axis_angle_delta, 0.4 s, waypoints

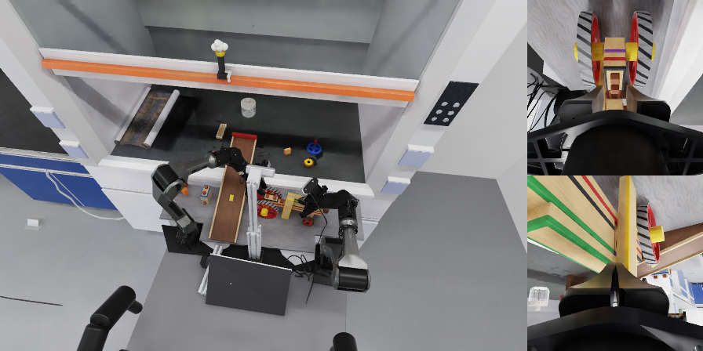R 138 -153 115, 31 62 -72, -88 48 3, 0. L 180 10 90, -7 -57 -82, 100 -6 -5, 28. Camera -461 -101 1108, 57 10 -82, 17 -98 1

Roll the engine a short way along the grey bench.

right position: 0.0 0.0 0.1; rotation: 0.56 0.18 0.81 0.2
left position: -0.2 -0.7 -0.8; rotation: 0.29 -0.31 -0.90 0.3; gripper: 2.7
